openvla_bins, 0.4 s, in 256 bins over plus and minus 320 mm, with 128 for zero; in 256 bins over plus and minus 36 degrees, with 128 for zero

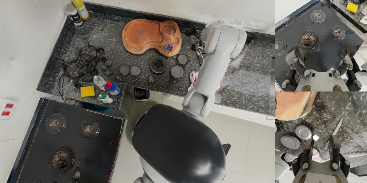R 414 -312 1013, -6 9 99, 86 -49 10, 50. L -386 452 755, -43 -55 71, 83 -55 8, 120. Camera 1010, 0 -20 -98

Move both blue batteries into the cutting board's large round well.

79 117 127 114 122 31 109 128 128 128 128 128 128 255
